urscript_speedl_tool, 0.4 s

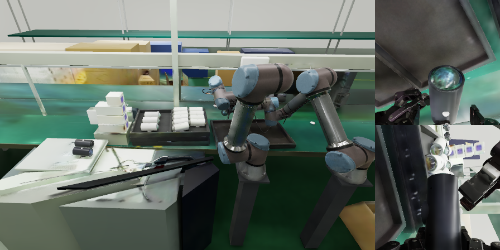R 308 678 1309, -94 26 23, -23 -96 14, 49. L 276 643 1270, 39 77 51, -83 6 55, 68. Camera 796, 0 53 85, 100 0 0

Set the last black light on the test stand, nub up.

speedl(in_tool([0.000, 0.000, 0.000, 0.00, 0.00, 0.00]), a=5) # right
rq_move(230) # right
speedl(in_tool([0.017, 0.001, 0.020, 0.00, 0.00, 0.01]), a=5) # left
rq_move(58) # left
